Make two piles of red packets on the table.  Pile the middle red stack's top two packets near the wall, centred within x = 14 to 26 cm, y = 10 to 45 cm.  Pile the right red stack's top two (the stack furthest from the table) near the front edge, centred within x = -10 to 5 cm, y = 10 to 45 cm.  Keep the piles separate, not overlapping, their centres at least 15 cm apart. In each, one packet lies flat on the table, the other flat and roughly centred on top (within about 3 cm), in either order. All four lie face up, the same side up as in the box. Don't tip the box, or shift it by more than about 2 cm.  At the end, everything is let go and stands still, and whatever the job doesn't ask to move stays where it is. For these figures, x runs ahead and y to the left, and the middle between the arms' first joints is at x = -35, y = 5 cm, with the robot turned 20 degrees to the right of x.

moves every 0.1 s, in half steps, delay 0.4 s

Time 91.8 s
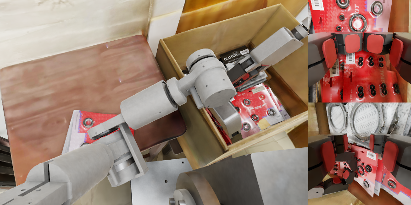C567 R586677341451583475575555536068e686551328 L590690305548587493534474410000e486626281

R501502508
R502492504
R502482504
R513472491502498500505
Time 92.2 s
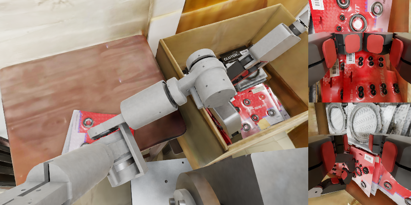C567 R586677344452583473574555539068e682552329 L590690305548587493534474410000e486626281

R520462480502500500508
R528464467500502500504
R533470459500502500506
R536486448500500500508
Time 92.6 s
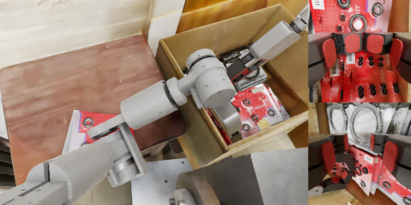C567 R587674344452583473573555540076e683550328 L590690305548587493534474410000e486626281

R535500441500500498508
R538504434500500498509
R538506430502500498511
R530504449502502498509
